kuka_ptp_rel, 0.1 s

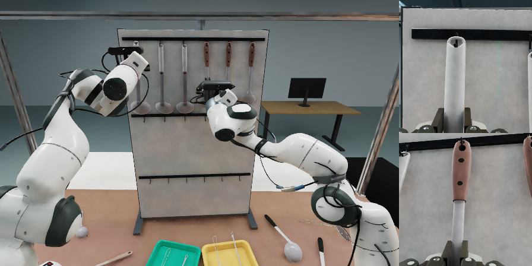R joints 20 26 35 -53 -124 143 96, 652 -24 885, 90 17 41, 19 -98 -1, 14. L joints 62 -23 -66 -77 25 161 -45, 619 289 962, 99 8 13, 7 -100 1, 25. Camera -394 -2 1057, 92 1 -38, 2 -100 0

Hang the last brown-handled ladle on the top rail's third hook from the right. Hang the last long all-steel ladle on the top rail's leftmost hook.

R: PTP_REL {A1 0.16, A2 -0.10, A3 -0.36, A4 -0.06, A5 0.12, A6 0.09, A7 0.12}
R: GRIP(0.1)
L: PTP_REL {A1 -0.32, A2 0.06, A3 0.17, A4 -0.10, A5 0.38, A6 -0.01, A7 -0.27}
L: GRIP(0.0)
